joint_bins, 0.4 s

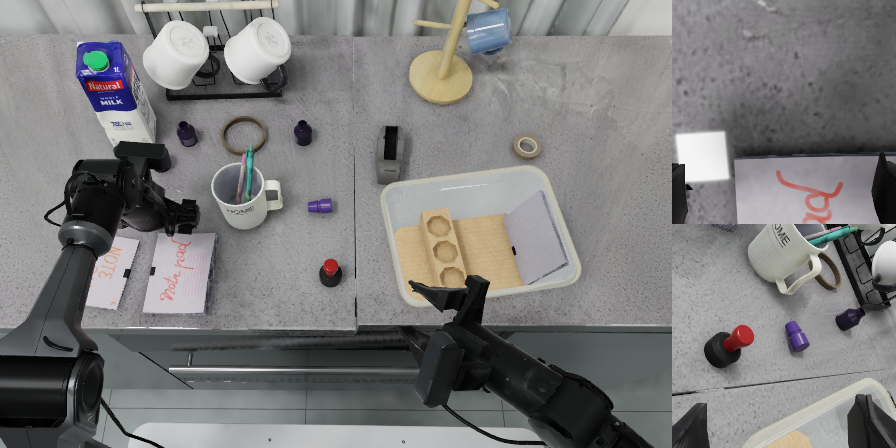R joints 45 47 -42 -1 25 -43, 198 -92 191, 62 63 -47, 72 -23 65, 56. L joints -4 98 -80 -3 60 2, 380 290 63, 25 -2 -97, -7 -100 0, 76. Camera -3 8 849, 44 0 -90, 1 -100 1

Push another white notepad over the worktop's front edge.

128 128 128 128 128 128 144 127 127 129 129 127 126 196
